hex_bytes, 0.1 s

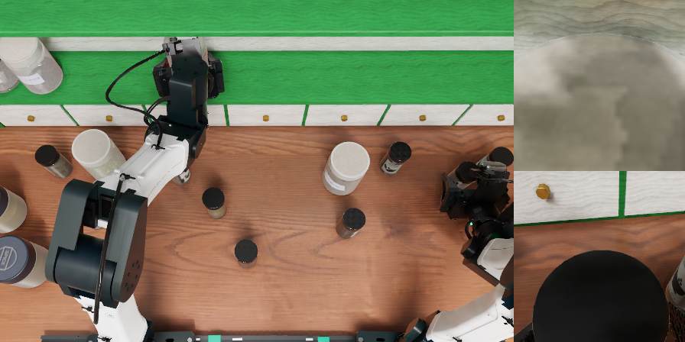R 433 857 311, -2 45 89, 100 0 2, 71. L -137 719 512, -13 34 93, 99 1 13, 80. Camera 906, 0 93 36, 100 0 0

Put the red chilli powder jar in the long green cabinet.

8008008008008008004B8800800800800800800001
